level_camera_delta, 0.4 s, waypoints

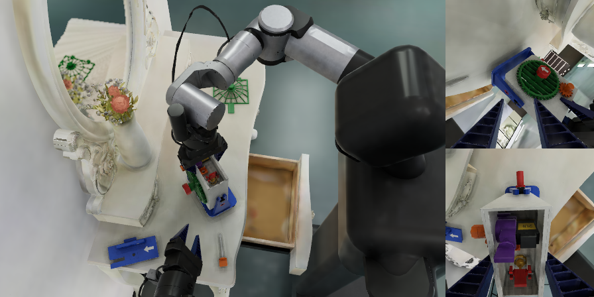R -49 915 463, 0 100 3, 87 -2 49, 65. L -88 998 295, 10 46 88, -54 -72 43, 47. Camera 1124, 0 87 49, 100 0 0

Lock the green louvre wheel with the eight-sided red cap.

R492497507499511502459 L500500500500500500501
